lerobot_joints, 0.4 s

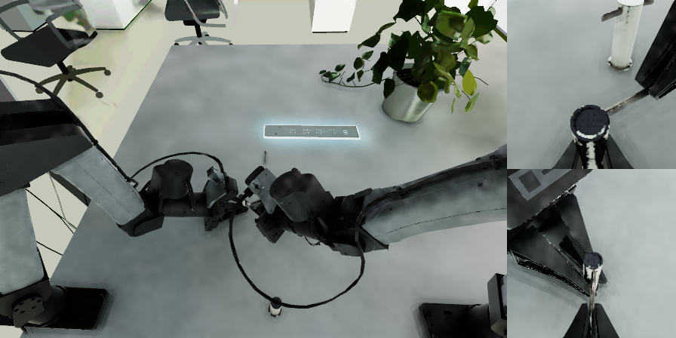R joints 68 106 48 21 12 7, 208 14 65, 49 64 -59, 81 -59 4, 5. L joints -47 116 31 57 25 13, 234 49 22, 25 -87 -43, -96 -27 0, 14. Camera -80 -10 565, 62 5 -78, 5 -100 -3
{"right_j1.pos": 67.7, "right_j2.pos": 105.9, "right_j3.pos": 47.5, "right_j4.pos": 21.0, "right_j5.pos": 12.5, "right_j6.pos": 6.7, "right_grip.pos": 5, "left_j1.pos": -46.5, "left_j2.pos": 116.4, "left_j3.pos": 30.6, "left_j4.pos": 57.4, "left_j5.pos": 24.8, "left_j6.pos": 12.5, "left_grip.pos": 14}

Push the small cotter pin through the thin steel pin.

{"right_j1.pos": 62.8, "right_j2.pos": 104.9, "right_j3.pos": 52.4, "right_j4.pos": 11.0, "right_j5.pos": 0.0, "right_j6.pos": -1.0, "right_grip.pos": 0, "left_j1.pos": -46.5, "left_j2.pos": 116.8, "left_j3.pos": 30.6, "left_j4.pos": 58.1, "left_j5.pos": 25.5, "left_j6.pos": 12.9, "left_grip.pos": 0}
